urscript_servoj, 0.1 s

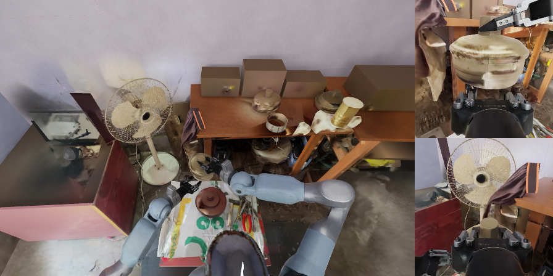R joints -129 -50 99 111 108 -4 30, 604 60 503, 74 58 -35, 62 -78 1, 41. L joints 39 -44 -7 -115 -52 36 5, 562 82 380, 71 -62 -33, -65 -76 3, 49. Camera -41 58 1379, 68 -4 -74, -7 -100 -1
servoj([-2.2583, -0.8738, 1.7249, 1.9457, 1.8921, -0.0724, 0.5205]) # right
rq_move(155) # right
servoj([0.6835, -0.7649, -0.1240, -2.0050, -0.9069, 0.6267, 0.0904]) # left
rq_move(135) # left

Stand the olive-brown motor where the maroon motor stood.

servoj([-2.2039, -0.8192, 1.7372, 1.9368, 1.9355, -0.1604, 0.4539]) # right
rq_move(255) # right
servoj([0.5357, -0.7997, -0.0744, -2.0131, -0.9585, 0.6774, 0.0181]) # left
rq_move(136) # left
